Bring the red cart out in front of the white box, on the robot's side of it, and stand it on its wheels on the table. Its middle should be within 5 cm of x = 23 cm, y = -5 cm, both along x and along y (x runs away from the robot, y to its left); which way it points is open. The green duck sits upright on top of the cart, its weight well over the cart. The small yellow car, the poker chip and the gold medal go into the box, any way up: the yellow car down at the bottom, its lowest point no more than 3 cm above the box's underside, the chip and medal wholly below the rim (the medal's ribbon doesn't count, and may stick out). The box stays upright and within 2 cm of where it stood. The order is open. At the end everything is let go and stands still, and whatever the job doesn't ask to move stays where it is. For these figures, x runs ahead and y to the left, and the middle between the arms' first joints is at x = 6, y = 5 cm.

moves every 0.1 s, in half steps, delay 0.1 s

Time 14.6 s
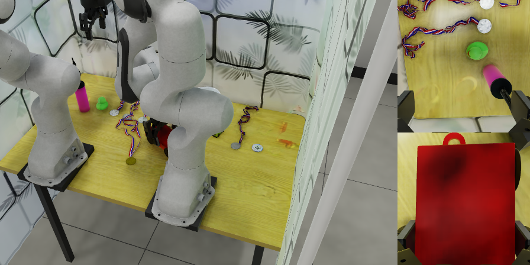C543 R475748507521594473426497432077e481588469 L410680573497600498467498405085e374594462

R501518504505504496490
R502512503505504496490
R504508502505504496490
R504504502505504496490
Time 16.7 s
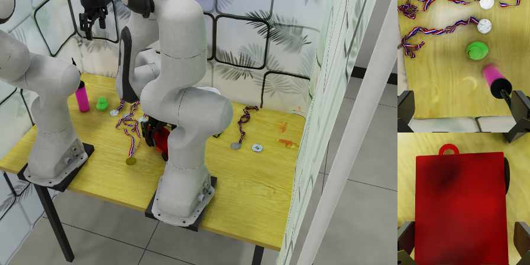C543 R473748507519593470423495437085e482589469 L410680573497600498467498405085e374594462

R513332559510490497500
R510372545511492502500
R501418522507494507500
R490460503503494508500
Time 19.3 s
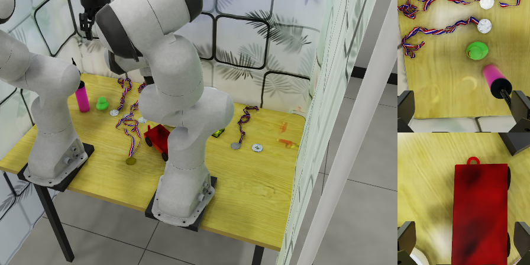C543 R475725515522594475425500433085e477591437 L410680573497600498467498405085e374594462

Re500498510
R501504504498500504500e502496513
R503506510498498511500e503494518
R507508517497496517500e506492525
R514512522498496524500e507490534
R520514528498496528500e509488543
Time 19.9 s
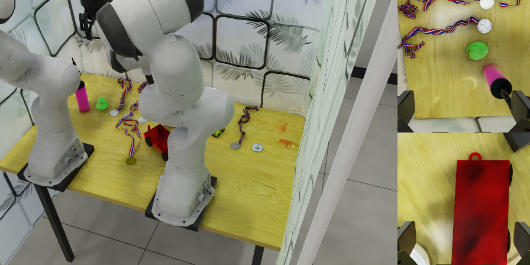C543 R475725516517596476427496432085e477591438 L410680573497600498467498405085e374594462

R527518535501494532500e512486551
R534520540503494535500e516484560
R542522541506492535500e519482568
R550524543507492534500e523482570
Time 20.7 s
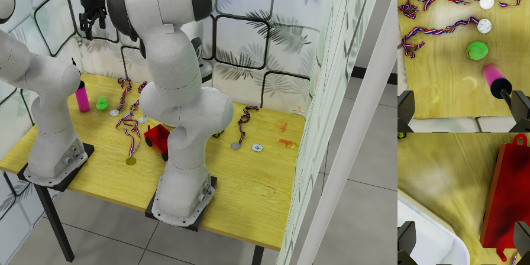C543 R489728528487598489438483424085e482588446 L410680573497600498467498405085e374594462

R595528523520496518500e536490563
R598530513519496513500e538492559
R601530504519498509500e537494555
R598530496518498504500e536494550
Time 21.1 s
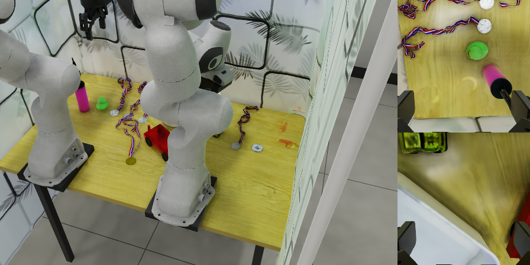C543 R503730531479598501442488420085e486587452 L410680573497600498467498405085e374594462

R593530490516498501500e535496546
R586528483512498499500e533498543
R576526480509500499500e530498538
R565524481508500497500e527498535
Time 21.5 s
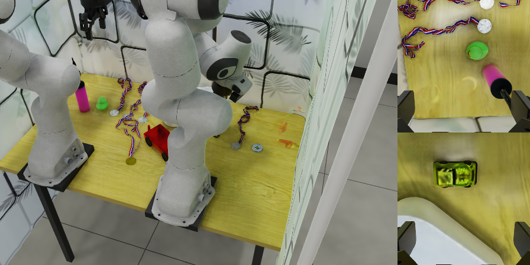C543 R517733529478597511443496418085e490587455 L410680573497600498467498405085e374594462

R553522484e523500532
R536518489e518500529
R521514495e514500527
R512512499
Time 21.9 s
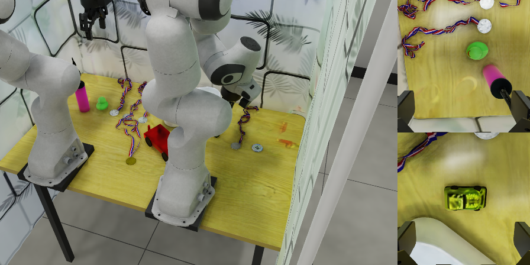C543 R524734526480597514443500418085e492587457 L410680573497600498467498405085e374594462

R508510501
R508510501
R508510501
R508510501
R508508504
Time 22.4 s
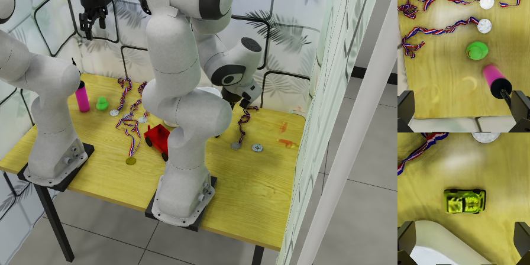C543 R525735526480597514443500418085e493587458 L410680573497600498467498405085e374594462

R505504506
R503502508
R499498506
R498498504
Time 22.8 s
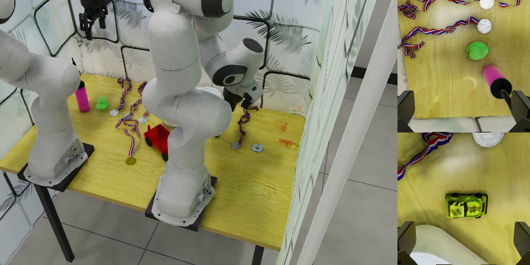C543 R526736526479597513442499418085e494587460 L410680573497600498467498405085e374594462

R497498500
R497498500
hold
hold
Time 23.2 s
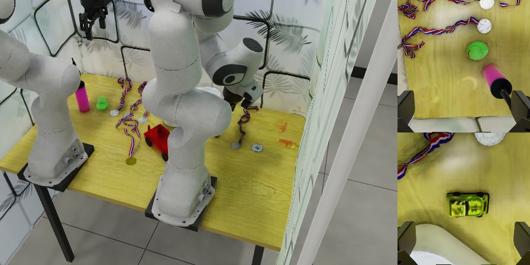C543 R526736527479597513443499418085e494587461 L410680573497600498467498405085e374594462

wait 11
R497500500e499500498
R495510506503500500500e507500517
R492524513504500502500e520502542
R491542519504498502500e533506573
R490564520e545514608
R489584515496498498500e552522638
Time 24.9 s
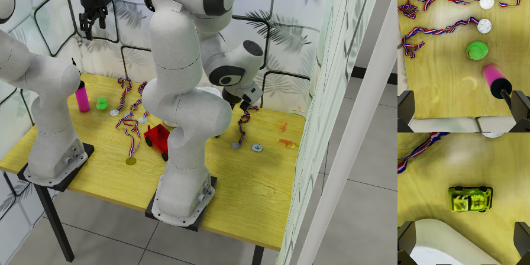C543 R524737528478596518441502419085e495587463 L410680573497600498467498405085e374594462

R491596511492498496500e554530654
R492598506487498495500e551538653
R496590501485498493500e542540640
R501570502487498495500e531536611
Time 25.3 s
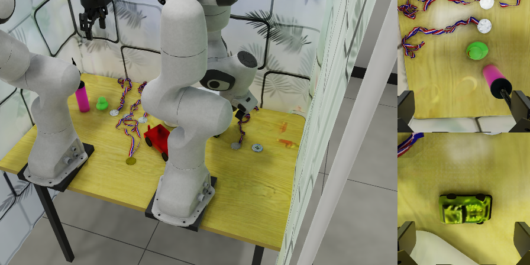C543 R521747528479596518441502419085e500589477 L410680573497600498467498405085e374594462

R508548504491498494500e520528576
R513530508495500496500
R514518509
R513512511
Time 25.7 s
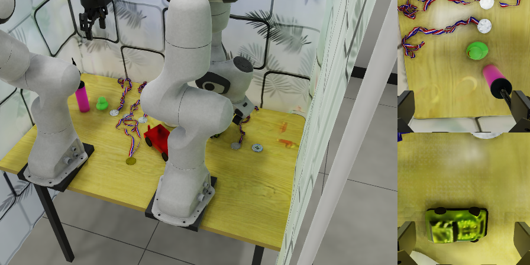C543 R520753527480597514442499419085e502592486 L410680573497600498467498405085e374594462

R511510509
R511512509
R510512507
R508512504
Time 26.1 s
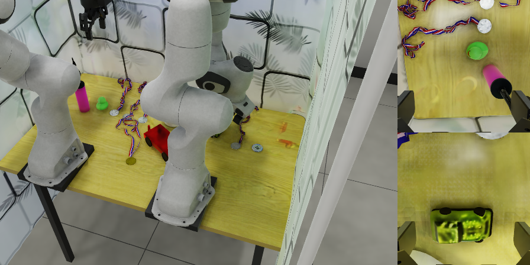C543 R521753528481597514441500419085e503592487 L410680573497600498467498405085e374594462

R503510500
R500506500
hold
hold
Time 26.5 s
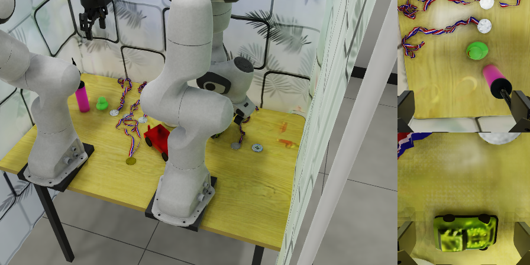C543 R522755528481597513442499419085e503593490 L410680573497600498467498405085e374594462

R498494501
R500494500
R500494500
R500494500
R500494500
R498494501
R498494501
R498494501
R498494501
R498494501
R498494501
R499496498
R498498497
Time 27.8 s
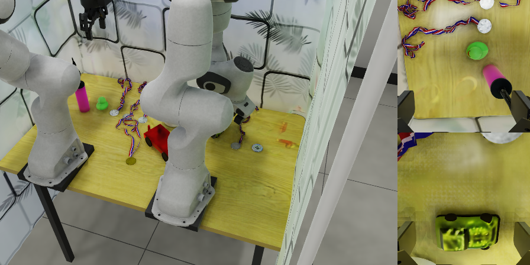C543 R522755529481597513442500419085e503593490 L410680573497600498467498405085e374594462

R496500495
R496500495
R496500495
R496500495
R498500497
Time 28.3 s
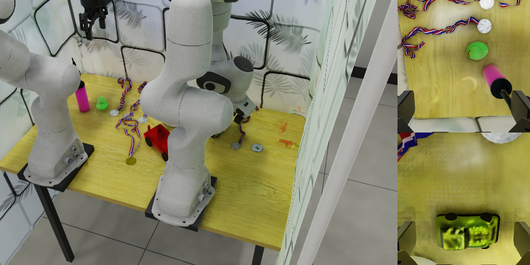C543 R522755528481597513442500419085e503593489 L410680573497600498467498405085e374594462

hold
hold
hold
hold
R498500501500500500460
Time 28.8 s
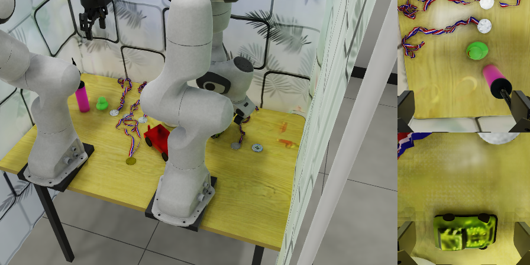C543 R522755528481597513442500419085e503593489 L410680573497600498467498405085e374594462

R498500501500500500460
R498500501500500500460
R498500501500500500460
R498500501500498500460
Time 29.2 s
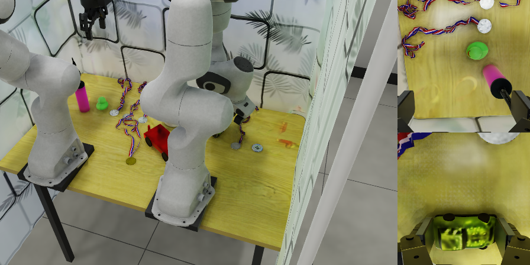C543 R522754528481597513442500419052e503593489 L410680573497600498467498405085e374594462

R497502500498498501460
R499502498498498501460
R499502498498500501460
hold
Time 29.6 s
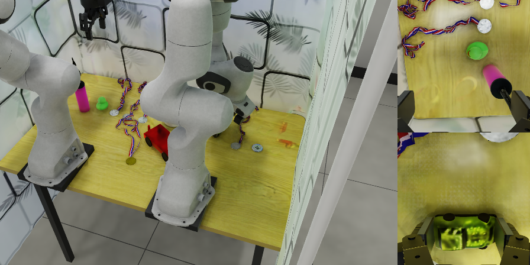C543 R522754528481597513442500419051e503593489 L410680573497600498467498405085e374594462

hold
hold
hold
hold
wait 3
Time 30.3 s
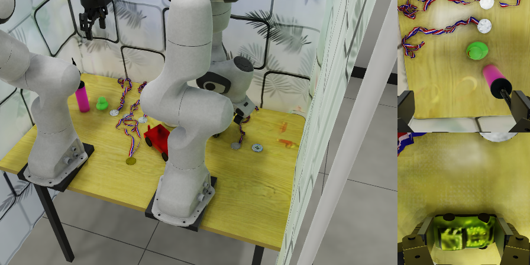C543 R522754528481597513442499419051e503593489 L410680573497600498467498405085e374594462

R507476500
R513452501
R523408501500502497490
R527372500504504495490
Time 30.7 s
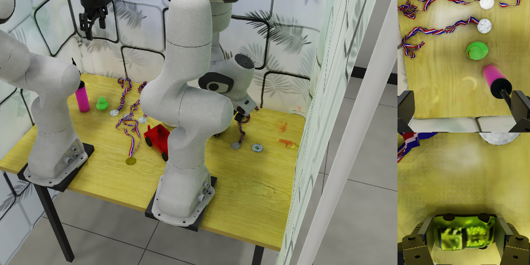C543 R523753528481598509443497418051e502592485 L410680573497600498467498405085e374594462

R519342509505506494490e414462274
R510324517504508492490e388478272
R488356535506508491490
R469400552506506491490
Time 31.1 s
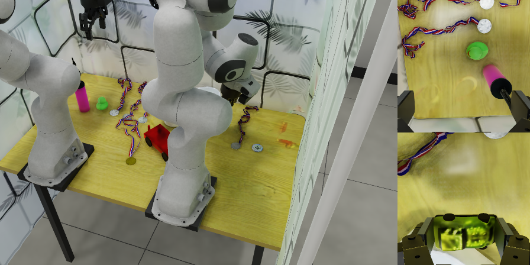C543 R525734531482598507441495419051e495587464 L410680573497600498467498405085e374594462

R450446561503504490490
R458482548498502494490
R454498555
R451500569499500498490
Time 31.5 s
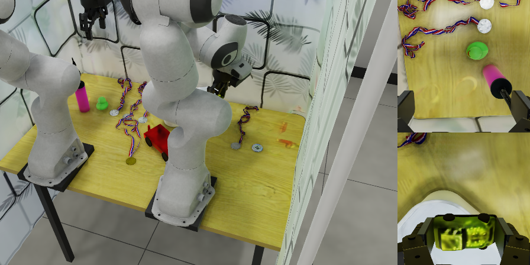C543 R519724537487599509439499421051e486587452 L410680573497600498467498405085e374594462

R444500587499500498490
R452504581
R450516585497500500490
R449526586497502500490
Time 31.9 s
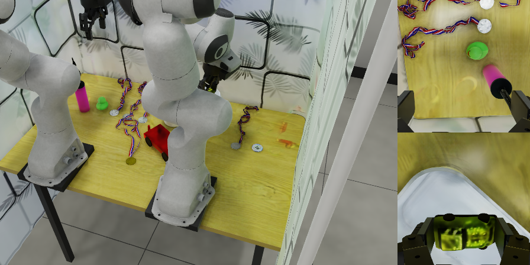C543 R511723545489599508438500421051e486587455 L410680573497600498467498405085e374594462

R442534594497502500490
R451532582
R463556566498502501490
R477578551497502500490
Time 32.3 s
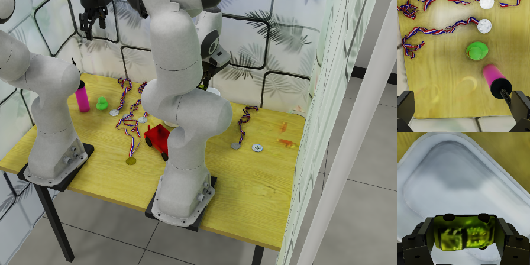C543 R504725553492599507437500422051e488587464 L410680573497600498467498405085e374594462

R486598542
R487586537
R490590534
R495594533
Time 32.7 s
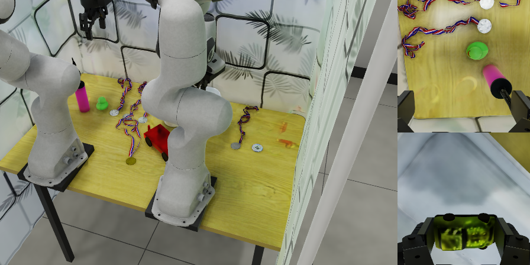C543 R502736555494600505437500422051e494589477 L410680573497600498467498405085e374594462

R501580532
R503572528
R504564526
R504550529
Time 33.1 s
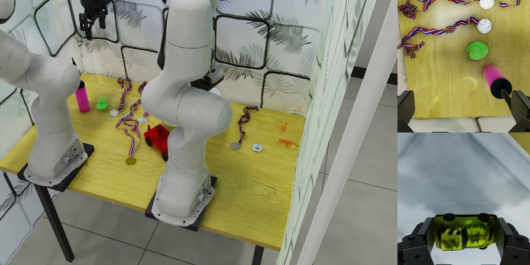C543 R501746555493600504437499422051e499592488 L410680573497600498467498405085e374594462

R501542529
R500532527
R500526527
R501520526
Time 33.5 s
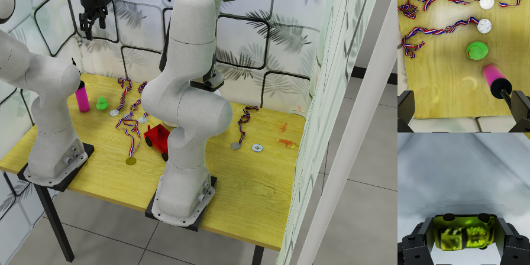C543 R501751556493600504437499422051e502595493 L410680573497600498467498405085e374594462

R501516526
R501514526
R500514524
R500514520
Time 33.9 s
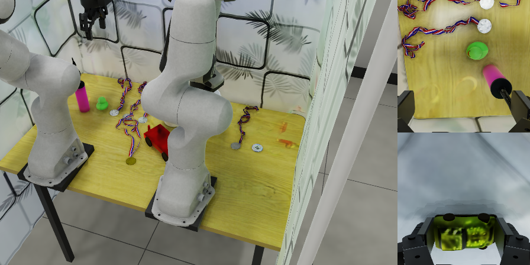C543 R502751557493600505437499422051e502595495 L410680573497600498467498405085e374594462

R499512513
R500508507
hold
hold
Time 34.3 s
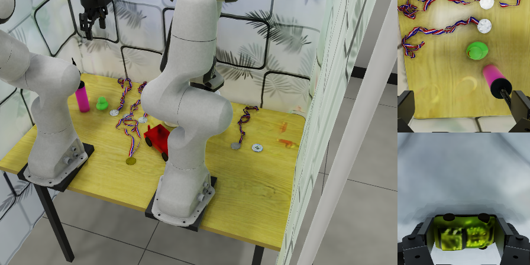C543 R501753559492600505437499423051e503597497 L410680573497600498467498405085e374594462

R500496497
R500496497
R500476497
R500454497
R500418497
R501384494
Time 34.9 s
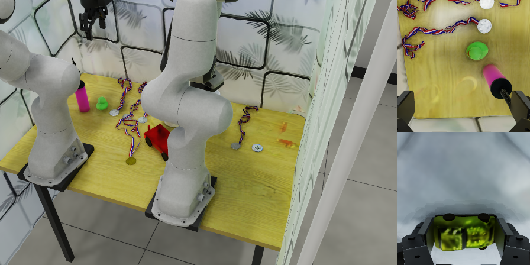C543 R501752560492600505437499423051e503596496 L410680573497600498467498405085e374594462

R511358485500500497515
R523344474500498497515
R521380468500498497515
R515424467502498499510
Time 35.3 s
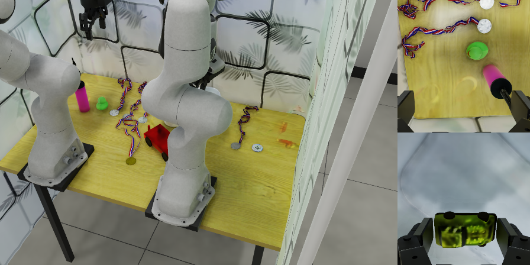C543 R502736562492600505436499423061e497590483 L410680573497600498467498405085e374594462

R507466465
R503492466
R501500470
R500498476
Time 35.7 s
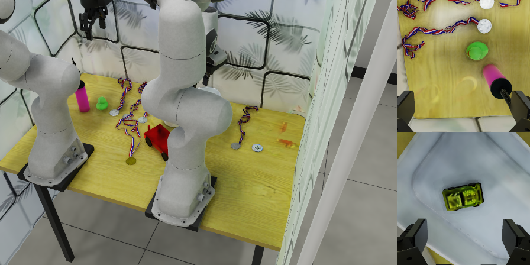C543 R503730560493600505436500423066e493588474 L410680573497600498467498405085e374594462

R502494482
R502490489
R503488493
R500490497
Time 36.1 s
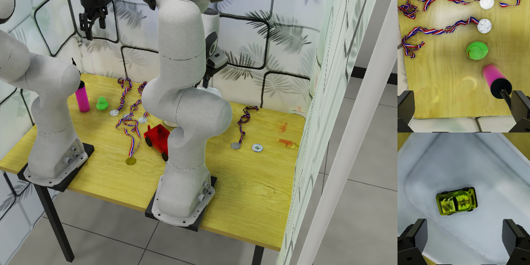C543 R503730558492600505436499423066e492588473 L410680573497600498467498405085e374594462

R499494498
hold
hold
R500504500
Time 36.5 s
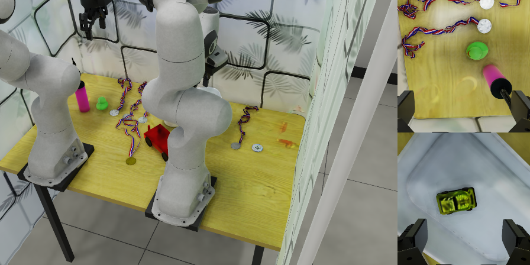C543 R503729557493600506437500423066e491587471 L410680573497600498467498405085e374594462

R500504503
R500504503
R500504503
R500504503
R500504503
R500504503
R500504503
R500504503
R500504503
R500504503
R500504503
R512504499e505500506
R542510490500496497500e510500507
R585516471499492496500e519500506
R634526446500488493500e526500506
R670534417499484488500e535500504
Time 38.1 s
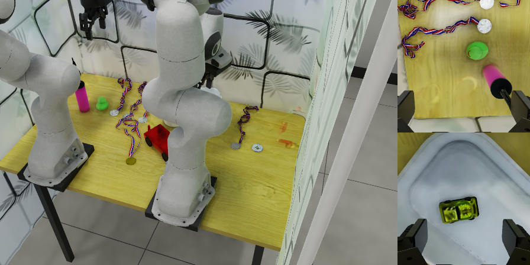C543 R509730555492600505438499422066e492588471 L410680573497600498467498405085e374594462

R688540387498478487500e541502502
R683544364496476488500e543502498
R664542348495474489500e543502491
R639540341493474490500e539502489
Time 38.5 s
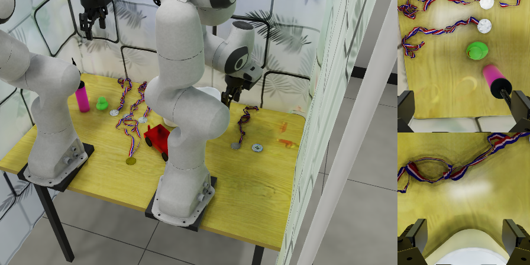C543 R537735538496600504445501416066e498588471 L410680573497600498467498405085e374594462

R611536346494474492500e534502485
R581530363495476494500e528502485
R556524389496480495500e521500485
R532516425498484497500e512500489
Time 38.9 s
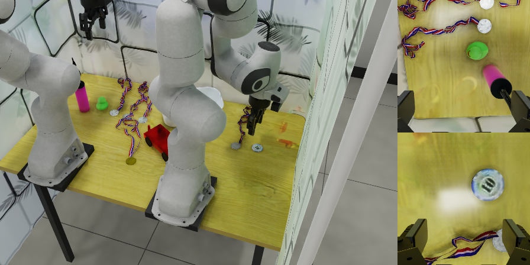C543 R555741515498600500455499411066e503588469 L410680573497600498467498405085e374594462

R515508462498488497500e505500494
R505504487499492496500
R502502499499494496500
R500502500499494496500
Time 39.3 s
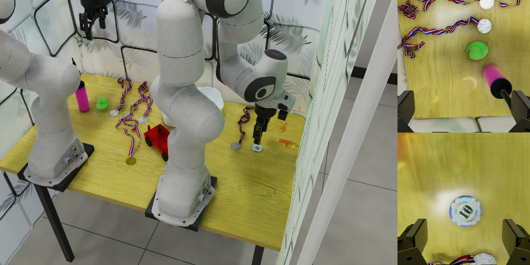C543 R558742508498600500458499409066e505588468 L410680573497600498467498405085e374594462

R500502500499494496500
R500516500499494496500e518504514
R500550500e559518544
R496584498e597534573
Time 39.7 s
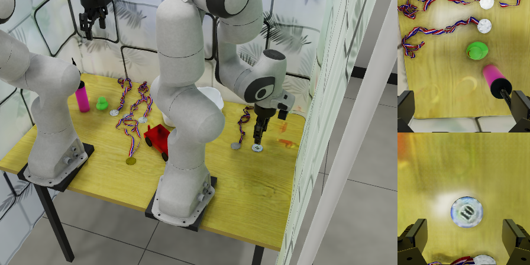C543 R558743508500600500461500408066e506588469 L410680573497600498467498405085e374594462

R493592497e606542579
R495574496e585536564
R500546500498506504500
R510518507
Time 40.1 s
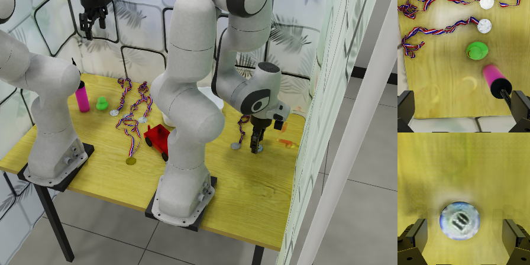C543 R555753506500600500462499407066e517592476 L410680573497600498467498405085e374594462

R517500513
R515494514
R509494513
R504496509
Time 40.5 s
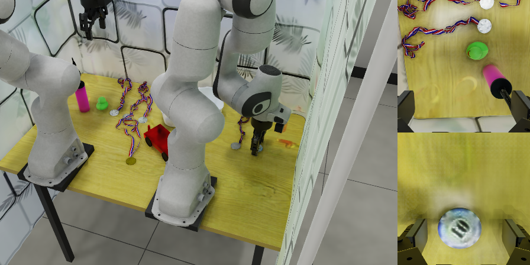C543 R557755507499600500461499408066e520593478 L410680573497600498467498405085e374594462

R501498504
hold
hold
hold
